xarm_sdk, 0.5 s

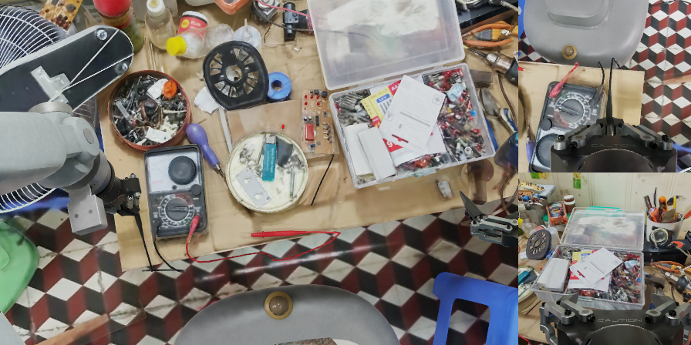R 296 -331 215, 77 21 -60, 26 -97 -1, 101. L 333 228 74, -16 -14 -98, -18 98 -11, 9. Camera 168 34 1165, 19 -2 -98, -12 -99 0
right.set_servo_cartesian([295.6, -330.5, 215.2, -178.8, -53.1, 13.9])
right.set_gripper_position(850)
left.set_servo_cartesian([332.6, 227.5, 73.9, -173.3, -10.7, -171.0])
left.set_gripper_position(72)

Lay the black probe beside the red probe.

left.set_servo_cartesian([301.8, 170.6, 92.6, -173.4, -10.5, -149.6])
left.set_gripper_position(0)
